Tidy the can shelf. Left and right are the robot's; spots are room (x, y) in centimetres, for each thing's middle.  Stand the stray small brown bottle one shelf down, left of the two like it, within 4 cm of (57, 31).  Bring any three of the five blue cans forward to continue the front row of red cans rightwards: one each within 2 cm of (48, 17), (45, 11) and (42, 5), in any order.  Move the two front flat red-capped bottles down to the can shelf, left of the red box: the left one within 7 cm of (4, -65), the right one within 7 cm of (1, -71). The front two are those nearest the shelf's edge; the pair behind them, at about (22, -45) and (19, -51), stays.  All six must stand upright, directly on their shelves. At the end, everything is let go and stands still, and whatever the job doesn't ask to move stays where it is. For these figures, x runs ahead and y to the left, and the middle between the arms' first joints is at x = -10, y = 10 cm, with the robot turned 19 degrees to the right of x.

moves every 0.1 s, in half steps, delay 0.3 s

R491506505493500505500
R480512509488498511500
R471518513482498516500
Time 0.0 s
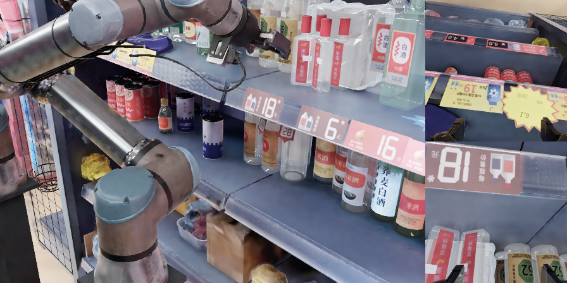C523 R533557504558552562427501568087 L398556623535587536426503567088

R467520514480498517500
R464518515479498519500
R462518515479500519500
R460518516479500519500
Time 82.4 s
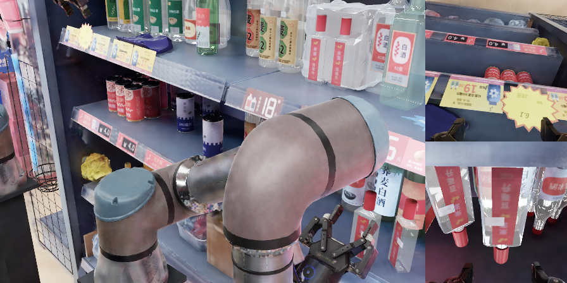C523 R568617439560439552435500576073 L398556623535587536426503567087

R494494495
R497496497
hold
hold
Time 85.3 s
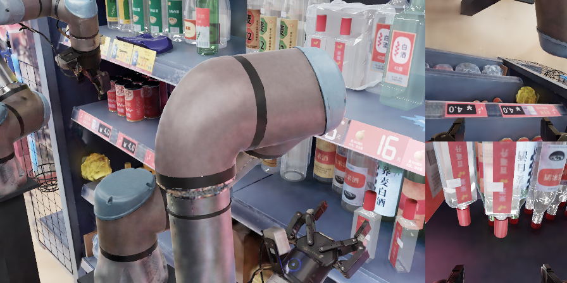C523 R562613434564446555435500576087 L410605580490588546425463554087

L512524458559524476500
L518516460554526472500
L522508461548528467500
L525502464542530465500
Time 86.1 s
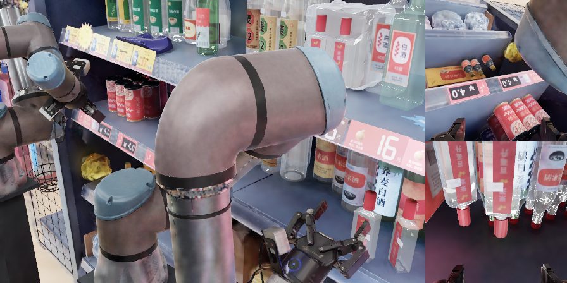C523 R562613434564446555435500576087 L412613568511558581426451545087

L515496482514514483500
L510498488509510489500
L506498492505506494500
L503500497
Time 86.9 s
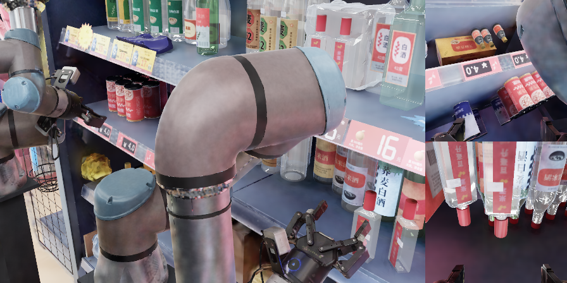C523 R562613434564446555435500576087 L416612563530543585424456549087

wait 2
L504502498
L511506493496498499500
L526512488494498498500
L544520482490496497500
L563528477488494493500
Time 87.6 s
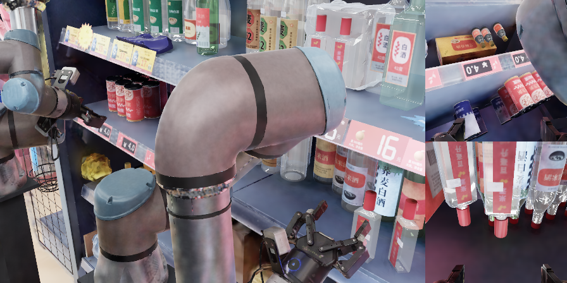C523 R562613434564446555435500576087 L416612563531543585425456549087

L584536477485492490500
L606540482484490484500
L627544494484488482500
L646544509485486477500
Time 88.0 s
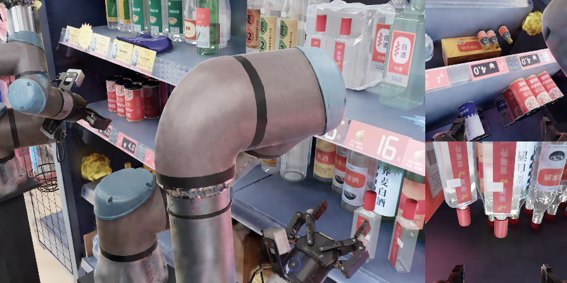C523 R562613434564446555435500576087 L420615562530545584423459549087

L661544532487484471500
L667540558492482470500
L670538587495478465500
L662532614501476464500
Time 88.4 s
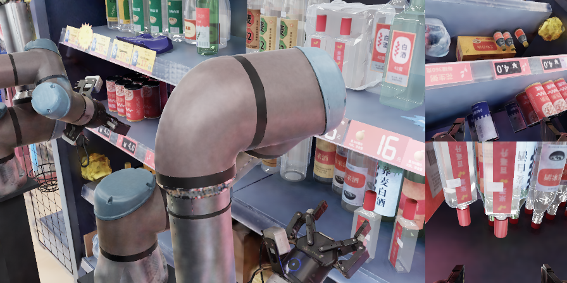C523 R562613434564446555435500576087 L434620560530549582418468548087

L650528638504474464500
L632524657508474465500
L611520670511474468500
L587516674514474470500
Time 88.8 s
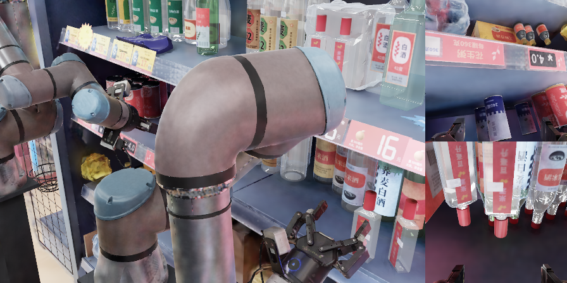C523 R562613434564446555435500576087 L454625568529547583411481542087

L565512669516474474500
L544510654516476477500
L528508630513480482500
L516506597510486488500
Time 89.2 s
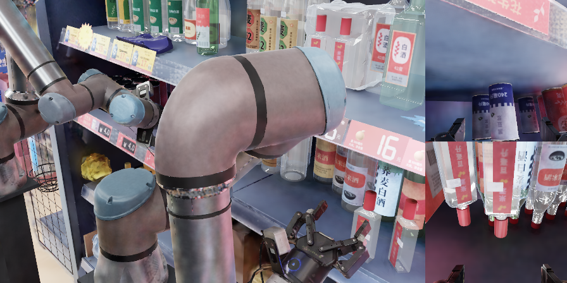C523 R562613434564446555435500576087 L469627587526540588405493532087

L509504562506490492500
L503502537504494495500
L502500520
L502500510
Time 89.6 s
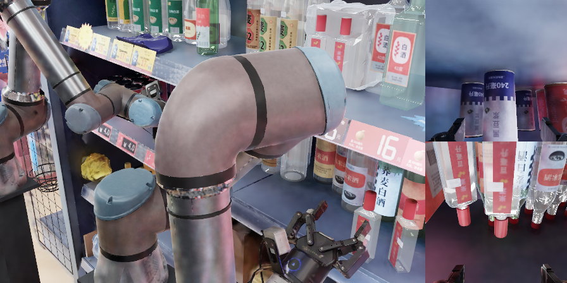C523 R562613434564446555435500576087 L473628603522533592403499523087

L502500504
hold
hold
hold
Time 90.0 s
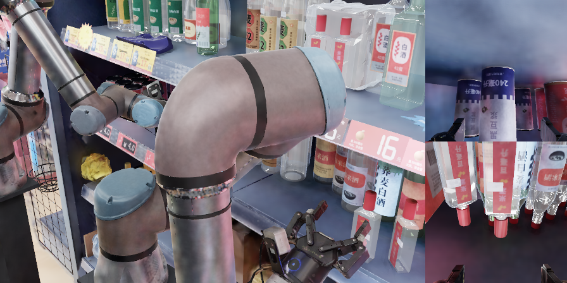C523 R562613434564446555435500576087 L473628606520531593402500521087

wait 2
L503502513500502500494
L506502524500504500494
L509504533500506500494
L510504542500506500490
L511506546500506500500
L510506547500506500500
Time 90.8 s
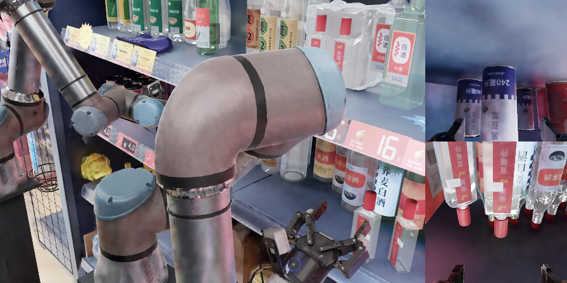C523 R562613434564446555435500576087 L474628608521531593402500522086

L510504542
L510504542502506501500
L510504542502506501500
L508504540502506501500
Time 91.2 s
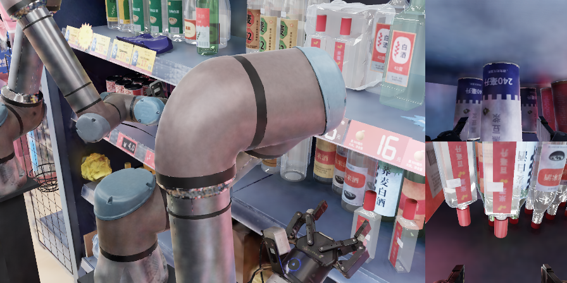C523 R562613434564446555435500576087 L476629613523531592403500524079

L509504539
L509504536500506500500
L509504533
L507504529
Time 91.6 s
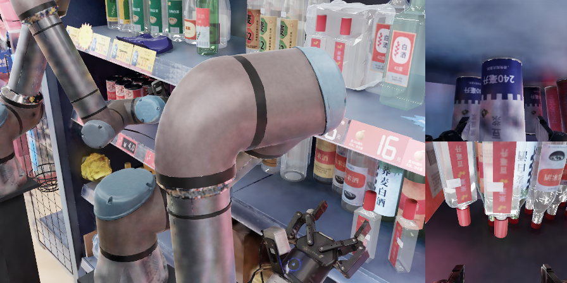C523 R562613434564446555435500576087 L477630618525531592404500526078

L507504526
L506502524500504500500
L504502517
L504502514
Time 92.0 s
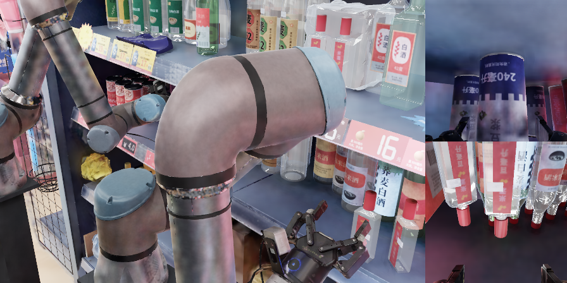C523 R562613434564446555435500576087 L478630622527531591404500528078

L504502514
L502502510500502500460
L502500507500502500460
L502500504500502500460
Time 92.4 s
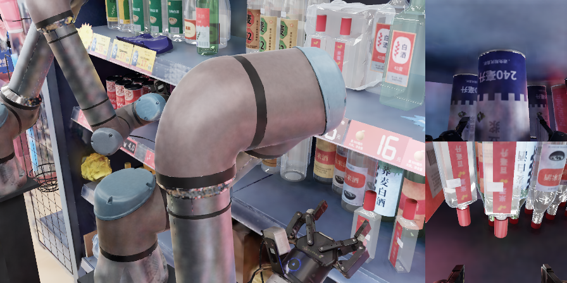C523 R562613434564446555435500576087 L479630624528531591404500529078

hold
L500500500500500500460
L500500500499500502460
L500482500499500502460
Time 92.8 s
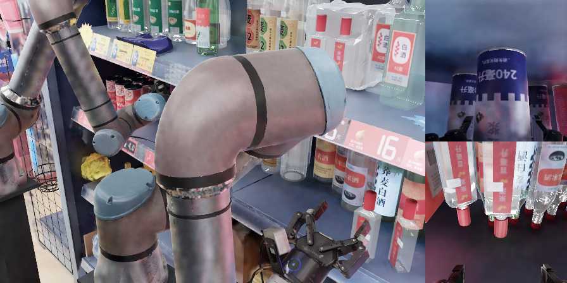C523 R562613434564446555435500576087 L479630625528531591405500530065

L500464500499500502460
L500464500
L500468500
L500480500
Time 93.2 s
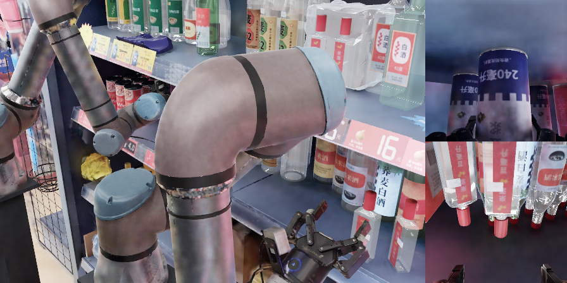C523 R562613434564446555435500576087 L479630626528531591405500530060

L500488500
L500494500
hold
hold
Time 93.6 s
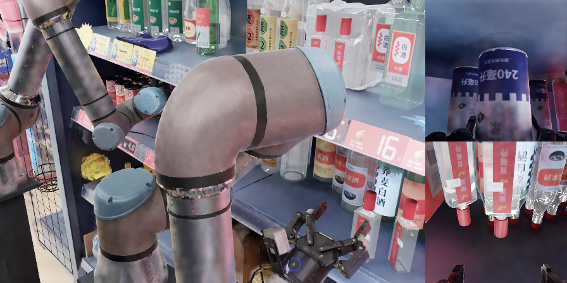C523 R562613434564446555435500576087 L479627626528531591405499530060

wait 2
L479504506
L428506521500496500490
L359508539500490500490
L298506553500486500490
